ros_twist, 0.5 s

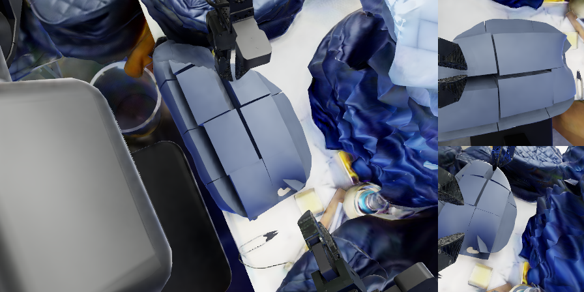R 336 -116 239, 15 72 -67, 35 -68 -65, 41. L 320 211 186, -6 -30 -95, -100 6 5, 8. Camera 179 -51 1001, 7 16 -98, 92 -38 0

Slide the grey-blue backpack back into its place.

right_twist: {linear: {x: 0.000, y: 0.000, z: 0.000}, angular: {x: 0.00, y: 0.00, z: 0.00}}
right_gripper: {position: 0.042}
left_twist: {linear: {x: 0.018, y: 0.044, z: -0.012}, angular: {x: 0.04, y: 0.00, z: 0.00}}
left_gripper: {position: 0.008}
